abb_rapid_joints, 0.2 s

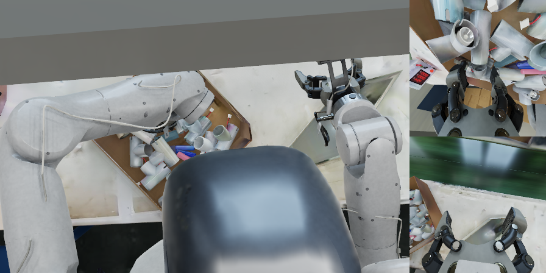R joints -90 -78 93 -125 -78 -4 63, 453 -251 205, 79 10 -60, 15 -99 3, 121. L joints -3 -80 34 -78 -2 32 -69, 396 144 70, 4 37 -93, -63 -71 -31, 49. Camera 126 32 1257, 18 -1 -98, -8 -100 0
T_ROB_R: MoveAbsJ [-89.9,-78.5,92.7,-125.5,-77.8,-3.6,63.2], vmax, fine, tool0;
T_ROB_R: g_MoveTo 120.6;
T_ROB_L: MoveAbsJ [-3.2,-79.9,34.0,-78.2,-2.5,31.6,-69.4], vmax, fine, tool0;
T_ROB_L: g_MoveTo 48.9;

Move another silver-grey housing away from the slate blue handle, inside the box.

T_ROB_L: MoveAbsJ [-2.2,-79.9,34.5,-77.0,-2.3,30.8,-68.2], vmax, fine, tool0;
T_ROB_L: g_MoveTo 50.3;
